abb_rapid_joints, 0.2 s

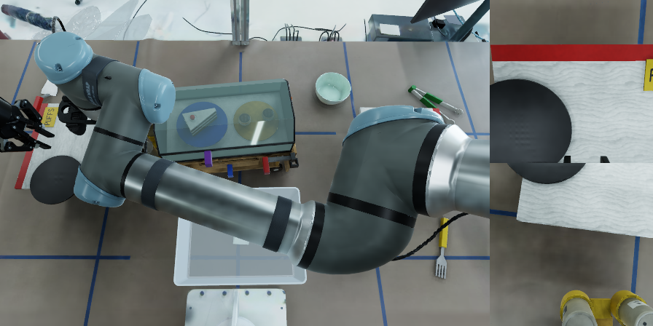R joints 26 -2 43 -86 107 -24, 474 232 188, 0 -1 -100, 100 8 0, 54. L joints -63 -94 -104 -110 -138 -133, 488 482 184, -1 -21 -98, 100 -4 0, 31. Camera 177 -26 811, 35 -1 -94, -2 -100 0
T_ROB_R: MoveAbsJ [26.3,-2.0,42.9,-86.0,106.6,-23.8], vmax, fine, tool0;
T_ROB_R: g_MoveTo 53.8;
T_ROB_L: MoveAbsJ [-63.3,-93.7,-104.1,-109.6,-138.4,-133.5], vmax, fine, tool0;
T_ROB_L: g_MoveTo 30.6;

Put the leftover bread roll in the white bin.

T_ROB_R: MoveAbsJ [26.3,-1.8,43.4,-86.4,106.8,-23.9], vmax, fine, tool0;
T_ROB_R: g_MoveTo 54.1;
T_ROB_L: g_MoveTo 29.7;
